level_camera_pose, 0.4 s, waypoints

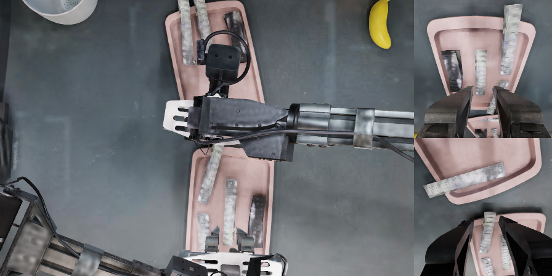R -12 792 49, 0 100 0, 99 0 -16, 31. L 9 788 -122, -1 95 32, -100 -2 3, 26. Camera 854, -3 100 5, 100 3 0
R497698262500600500599500484031 L502697219499595532400498503026

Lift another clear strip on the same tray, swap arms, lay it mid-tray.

R495701247501600500596499474030 L504669228499596527400499500046
